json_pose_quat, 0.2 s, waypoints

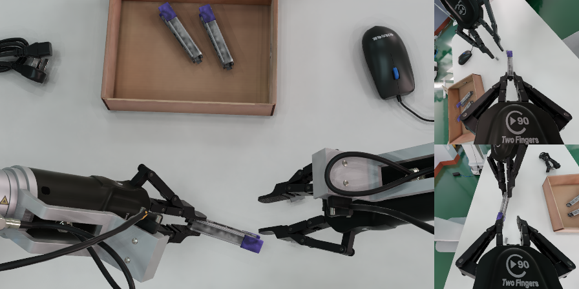R 399 -58 101, -5 76 -64, 99 -2 -11, 36. L 390 34 98, 0 -68 -73, -86 38 -35, 16. Camera 299 -2 847, 25 1 -97, 0 -100 -1
{"right": {"position": [0.399, -0.058, 0.101], "rotation": [0.328, -0.664, -0.618, -0.265], "gripper": 0.036}, "left": {"position": [0.390, 0.034, 0.098], "rotation": [0.180, 0.459, -0.810, 0.319], "gripper": 0.016}}

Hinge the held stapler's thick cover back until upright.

{"right": {"position": [0.404, -0.071, 0.073], "rotation": [0.298, -0.642, -0.640, -0.301]}, "left": {"position": [0.399, 0.032, 0.077], "rotation": [0.232, 0.601, -0.713, 0.276], "gripper": 0.000}}
